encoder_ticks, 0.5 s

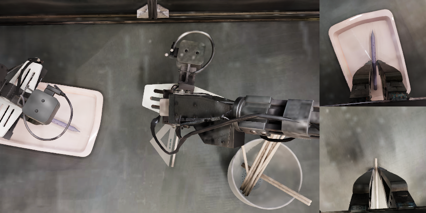R joints -18 29 6 -27 54 99, 213 -65 13, 36 -8 -93, -20 -98 0, 6. L joints 50 3 47 -30 39 96, 179 228 18, -15 -31 -94, -91 40 2, 10. Camera -7 -13 703, 29 0 -96, -1 -100 0
1846,2373,2120,1746,2666,3180,6,2622,2080,2579,1705,2489,3138,10

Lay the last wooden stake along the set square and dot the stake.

1848,2353,2105,1757,2698,3164,14,2619,2046,2566,1733,2525,3099,22
